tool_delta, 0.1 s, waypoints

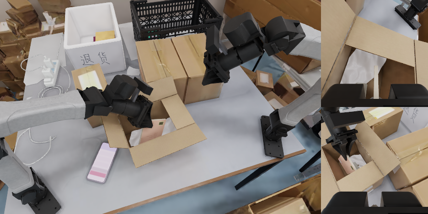R 153 477 442, -70 70 12, 18 1 98, 0. L -44 614 355, 71 68 19, 53 -33 -78, 7. Camera 766, 0 81 58, 100 0 0

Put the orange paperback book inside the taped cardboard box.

R500500500501501500500 L492496512500496498493
